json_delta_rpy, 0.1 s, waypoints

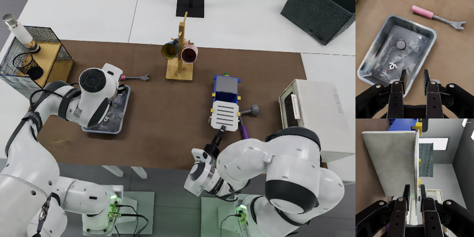R 356 -200 76, 90 -43 -4, 4 -3 100, 18. L 414 319 252, 40 18 -90, 43 -90 0, 30. Camera -40 12 1045, 41 1 -91, 6 -100 1

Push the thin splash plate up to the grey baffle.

{"right": {"position": {"x": -18.6, "y": 8.9, "z": 4.0}, "rotation": {"roll": 0.0, "pitch": 0.1, "yaw": 0.1}, "grip": 0.22}, "left": {"position": {"x": -0.4, "y": 0.1, "z": 0.7}, "rotation": {"roll": -0.1, "pitch": 0.3, "yaw": 0.2}}}
